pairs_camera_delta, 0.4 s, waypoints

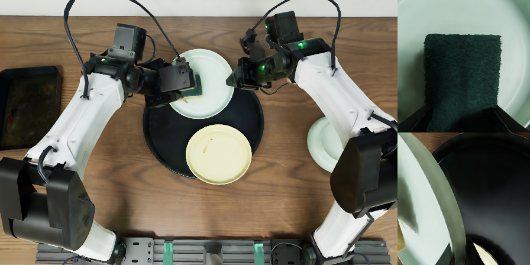R 85 -134 723, -62 9 78, 78 -3 62, 8. L -53 -112 701, 56 0 83, 15 98 -10, 42. Camera 788, 0 -32 -95

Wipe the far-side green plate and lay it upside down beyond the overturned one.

R: position x=+5 y=+2 z=+13 rotation rx=-0.1 ry=+3.0 rz=-0.4 grip=-8 | L: position x=-56 y=-5 z=-26 rotation rx=+3.0 ry=+0.6 rz=+1.2 grip=-42
